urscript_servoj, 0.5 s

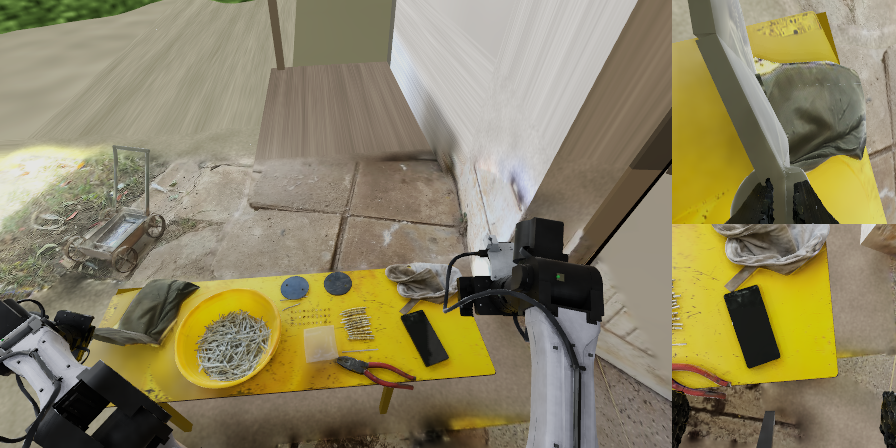R joints -14 77 99 -85 -5 -13, 272 -278 307, 47 -2 -88, -1 -100 2, 94. L joints 60 98 82 -41 22 -26, 271 576 176, 57 25 -78, 82 -25 52, 9. Camera -78 -4 871, 70 2 -71, 1 -100 -2
servoj([-0.2443, 1.3379, 1.7309, -1.4797, -0.0941, -0.2226]) # right
rq_move(0) # right
servoj([1.0546, 1.7110, 1.4379, -0.7172, 0.3760, -0.4613]) # left
rq_move(229) # left

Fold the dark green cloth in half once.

servoj([0.8143, 1.8865, 1.7550, -0.9528, -0.0117, -0.5983]) # left
rq_move(243) # left
